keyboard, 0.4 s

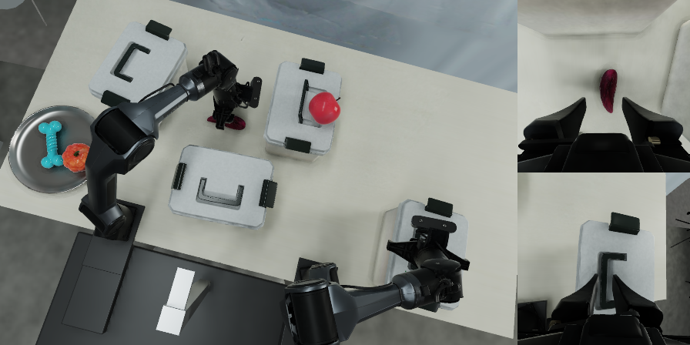R 443 807 20, 33 90 29, 93 -25 -27, 22. L -20 898 394, 7 100 2, -19 3 -98, 60. Camera 981, 7 97 23, 100 -7 0

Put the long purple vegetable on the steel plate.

R> x1 L> a3 f58 s3 k2 e2 j2
